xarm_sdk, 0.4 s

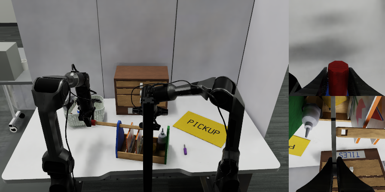R 240 -32 187, 52 -6 -85, 12 99 0, 4. L 284 241 138, -2 -8 -100, 98 -22 0, 25. Camera -657 28 870, 84 -3 -54, -4 -100 0
right.set_servo_cartesian([240.4, -31.9, 186.9, 179.9, 31.8, 173.0])
right.set_gripper_position(31)
left.set_servo_cartesian([284.1, 240.5, 137.9, -179.8, 4.6, 77.6])
left.set_gripper_position(212)

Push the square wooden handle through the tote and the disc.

right.set_servo_cartesian([240.4, -31.8, 187.0, 179.9, 31.8, 173.0])
right.set_gripper_position(0)
left.set_servo_cartesian([281.9, 227.7, 139.0, -179.9, 5.1, 77.7])
left.set_gripper_position(0)
